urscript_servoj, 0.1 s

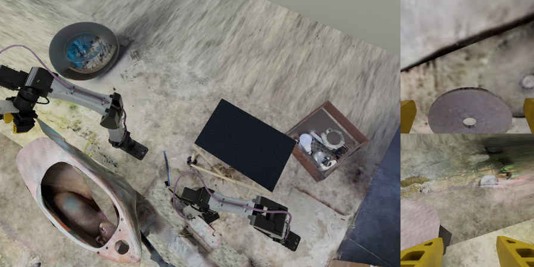R joints -67 78 113 -81 -38 -37, 200 -612 427, 78 -27 -56, -28 -96 7, 46. L joints -79 109 69 -49 0 -48, 63 74 25, 1 -1 -100, -52 -86 0, 94. Camera 175 113 1259, -31 -18 -93, -50 86 0
servoj([-1.1747, 1.3598, 1.9732, -1.4129, -0.6678, -0.6486]) # right
rq_move(130) # right
servoj([-1.3783, 1.8952, 1.1991, -0.8638, -0.0055, -0.8355]) # left
rq_move(2) # left

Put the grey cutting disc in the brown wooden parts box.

servoj([-1.3817, 1.9089, 1.1679, -0.8236, -0.0076, -0.8560]) # left
rq_move(0) # left
